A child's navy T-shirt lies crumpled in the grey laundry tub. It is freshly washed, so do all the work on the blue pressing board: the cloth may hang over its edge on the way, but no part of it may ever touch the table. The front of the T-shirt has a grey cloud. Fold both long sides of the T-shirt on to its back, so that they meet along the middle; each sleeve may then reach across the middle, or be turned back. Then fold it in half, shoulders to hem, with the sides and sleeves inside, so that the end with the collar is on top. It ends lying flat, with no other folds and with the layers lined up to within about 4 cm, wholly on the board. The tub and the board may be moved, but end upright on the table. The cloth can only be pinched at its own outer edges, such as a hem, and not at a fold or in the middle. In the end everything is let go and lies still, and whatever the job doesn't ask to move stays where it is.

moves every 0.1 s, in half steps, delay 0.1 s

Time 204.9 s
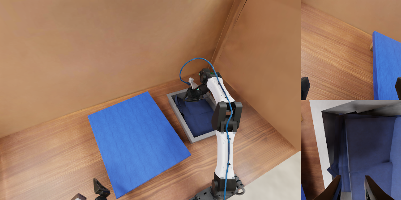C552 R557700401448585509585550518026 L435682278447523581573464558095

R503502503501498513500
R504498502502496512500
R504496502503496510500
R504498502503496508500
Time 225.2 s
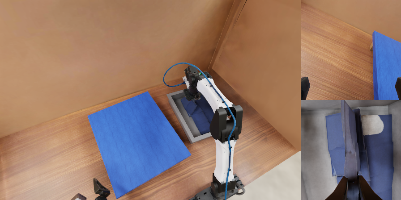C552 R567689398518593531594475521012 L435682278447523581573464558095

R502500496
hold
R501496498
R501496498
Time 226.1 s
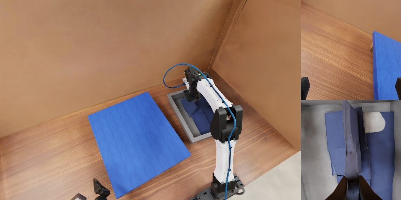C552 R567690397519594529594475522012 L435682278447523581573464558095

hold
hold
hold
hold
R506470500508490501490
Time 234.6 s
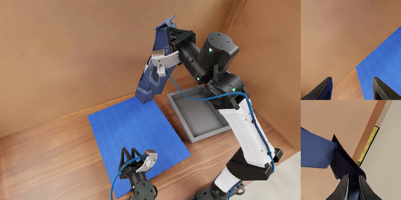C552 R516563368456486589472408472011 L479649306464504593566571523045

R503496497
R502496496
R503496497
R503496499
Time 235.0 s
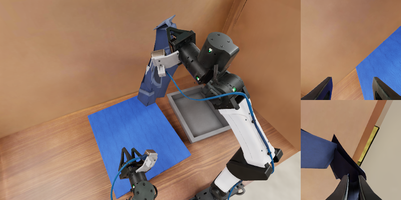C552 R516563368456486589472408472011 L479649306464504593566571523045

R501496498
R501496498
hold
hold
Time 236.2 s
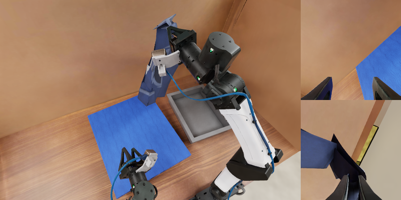C552 R516563367456485589473408472011 L479649306464504593566571523045

hold
hold
hold
hold
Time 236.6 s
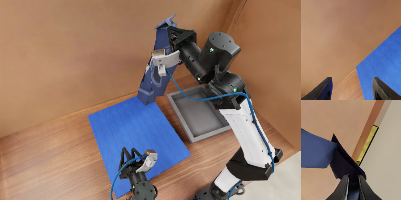C552 R516563367456485589473408472011 L479649306464504593566571523045

hold
hold
hold
hold
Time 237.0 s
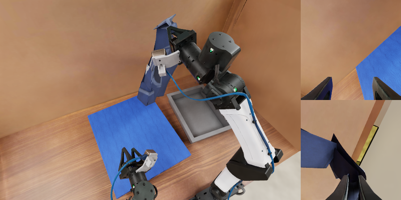C552 R516563367456485589473408472011 L479649306464504593566571523045

hold
hold
hold
hold
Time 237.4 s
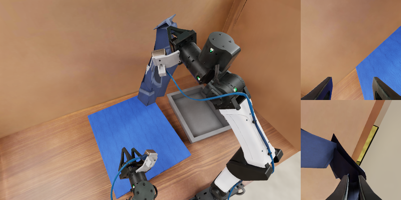C552 R516563367456485589473408472011 L479649306464504593566571523045

hold
hold
hold
hold
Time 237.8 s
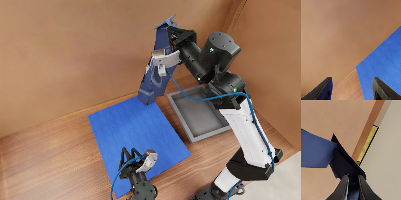C552 R516563367456485589473408472011 L479649306464504593566571523045

hold
hold
hold
hold
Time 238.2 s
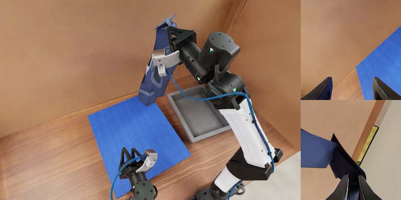C552 R516563367456486589473408472011 L479649306464504593566571523045

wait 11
L506496502508514501500
L509492504514528502500
L512498503517542505500
L514516503514548512500
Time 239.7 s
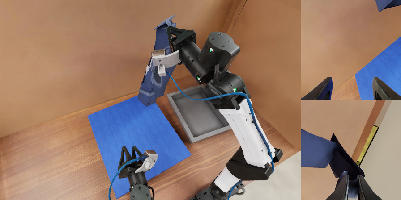C552 R516563367456486589473408472011 L480644306470497595570567524045

L524520505514552514500
L530518506515556515500
L534518506516560513495
L538518503516562513495
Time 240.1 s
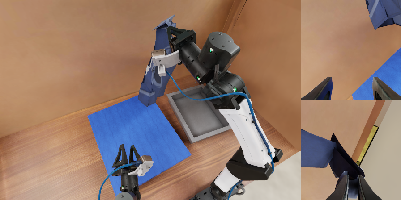C552 R516563367456486589473408472011 L479642307487487598572566519045

L543520500517562511500
L545522497515564511500
L545528497511564509500
L545536497509564510500
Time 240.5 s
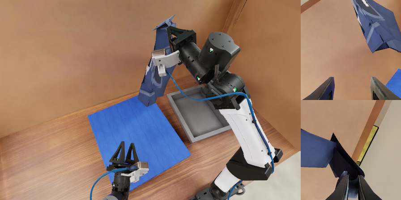C552 R516563367456486589473408472011 L481637307514469594573568512040

L544538494508566507500
L542540493505566509500
L536546491496550505500
L530548491486534503500
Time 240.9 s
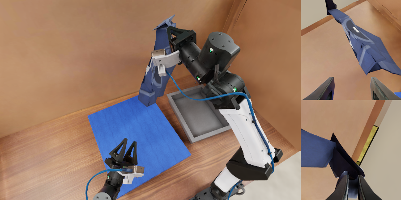C552 R516563367456486589473408472011 L484636309540459582571571501040

L518534488489520500500
L504528491492510499500
L498526495492504499500
L495528496490502498500
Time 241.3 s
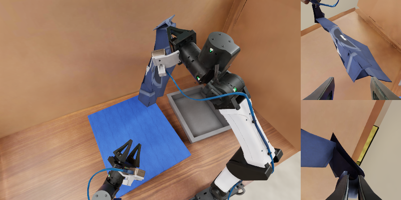C552 R516563367456486589473408472011 L488638307549461578569572492040

L494526498493502497500
L496518498494500498500
L498510499
L500504500
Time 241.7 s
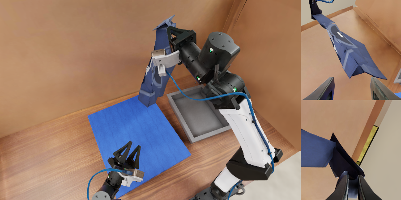C552 R516563367456486589473408472011 L487641307550463578569571490040

hold
hold
hold
R496502483502486501490 L472484499496500500500
R490502466502472501490 L444472499490502503500
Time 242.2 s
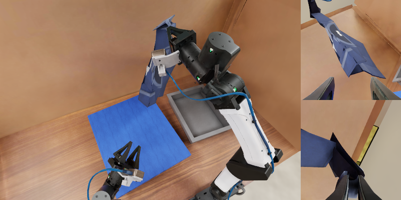C552 R516563367456486589473408472011 L487642307549465580569571488040

R493502465500470500490 L452460495
R499490450503464503490 L460438492501510503500
R501488440502458505490 L455436493496514505500
R500490446500464506490 L462440493498512504500
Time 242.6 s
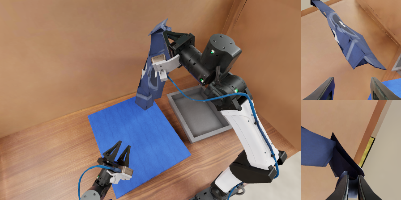C552 R513565364444487582475409468011 L476641308547472584570569484040

R496490442500460506490 L463438489500514506500
R492496441500456504490 L454442490493514506500
R496498451498464504490 L462446493495512507500
R493496443500460504490 L462446493495514507500
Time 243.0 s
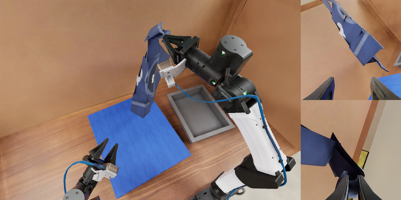C552 R512565358430486570482408464011 L466634308547476585570569480040

R494496435498454504490 L455452494489514506500
R493498428498448504490 L451454497489512506500
R491498421498444504490 L466456494493512506500
R489500416497442503490 L483468495498512506500
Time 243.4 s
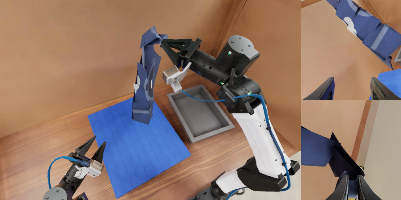C552 R510564351417485554491409461011 L457629307550481585569568475040

R488504413496440500490 L490476498498510504500
R488506413496440500490 L496478498500506504500
R490506414496442500490 L498476499504504506500
R492510415494442500490 L498474499506502507500
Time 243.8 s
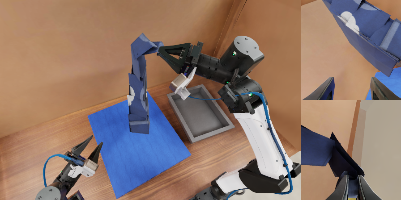C552 R507564340405484528504409459011 L455629307553484583568567470040

R496510416492444499490 L498474499506502507500
R502510438493460497490 L497474501506502507500
R503510445491464496490 L497482501505502504500
R504508448493466497490 L497492501
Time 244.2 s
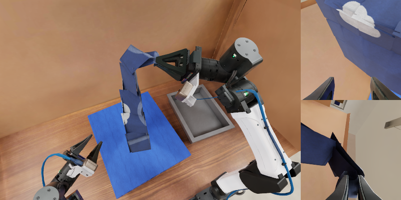C552 R505564330402483503515409460011 L455626307554483583566569471040

R503510451491468496490
R504512465489476495490
R503510471489480495490
R502510473491482496490
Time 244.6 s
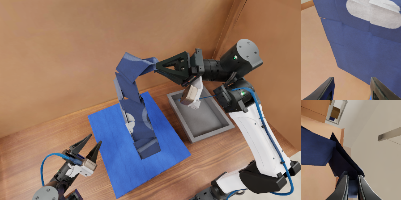C552 R505564324402483489520410462011 L455626307554483582566569470040

R501510477491482496490
R498512478491482496490
R496512477489484495490
R495514481487484495490
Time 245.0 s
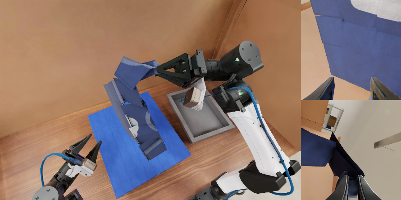C552 R505564321404483480524410463011 L455626307554483582566569470040

R496514488489488495490
R498512495489492495490
R496514500487496495490
R497512503489498495490
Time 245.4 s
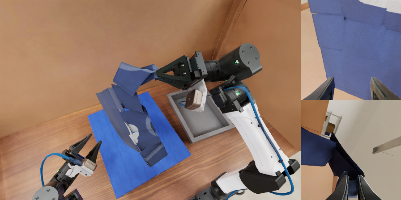C552 R505564318405483474525410465011 L455625307554483582566569470040

R496510505490500498490
R498510506490500498490
R498506504492502499490
hold
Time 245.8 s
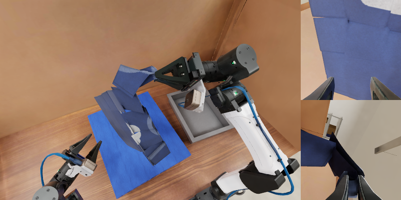C552 R504566319405484474524408469011 L455625307554483582566569470040

R503496497
R503496497
R503496497
R503496499
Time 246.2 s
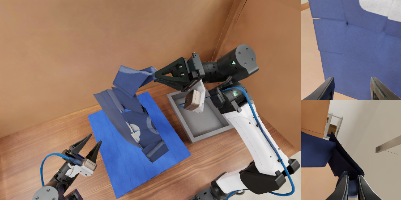C552 R504566318405484474524408470011 L455625307554483582566569470040

hold
hold
hold
hold
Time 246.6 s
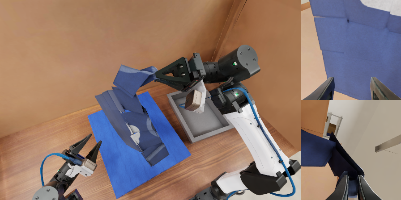C552 R504565318405483475524408469011 L455625307554483582566569470040

hold
hold
hold
hold
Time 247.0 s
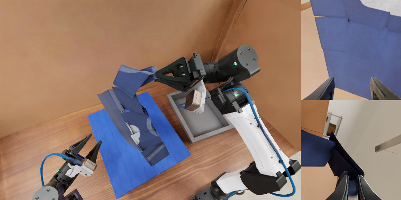C552 R504565318405483475524408469011 L455625307554483582566569470040

hold
hold
hold
hold
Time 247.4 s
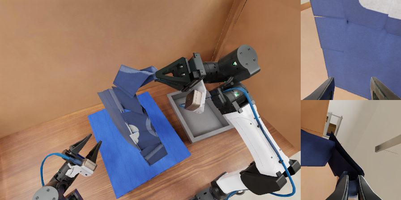C552 R504565318405483475524408469011 L455625307554483582566569470040

hold
hold
hold
hold
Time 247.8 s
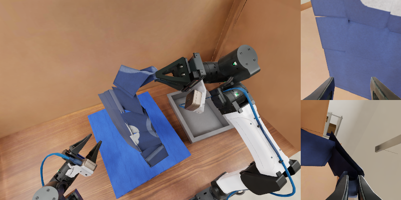C552 R504565318405483475524408469011 L455625307554483582566569470040

hold
hold
hold
hold
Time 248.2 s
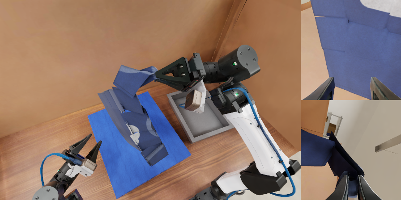C552 R504565318405483475524408469011 L455625307554483582566569470040

hold
hold
hold
hold
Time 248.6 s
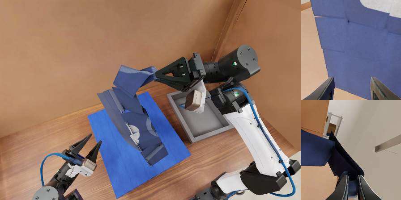C552 R504565318405483475524408469011 L455625307554483582566569470040

hold
hold
hold
hold
